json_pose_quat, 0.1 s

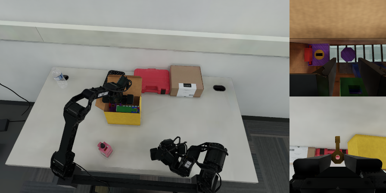R 195 -139 160, 76 24 -61, -28 96 3, 26. L 447 157 155, 31 2 -95, 5 -100 -1, 29. Camera -138 -41 1136, 55 3 -84, 9 -100 2
{"right": {"position": [0.195, -0.139, 0.160], "rotation": [0.437, -0.123, 0.888, 0.075], "gripper": 0.026}, "left": {"position": [0.447, 0.157, 0.155], "rotation": [0.007, -0.988, -0.022, -0.155], "gripper": 0.029}}

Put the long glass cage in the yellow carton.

{"right": {"gripper": 0.000}, "left": {"position": [0.444, 0.158, 0.172], "rotation": [0.008, -0.988, -0.023, -0.153], "gripper": 0.030}}
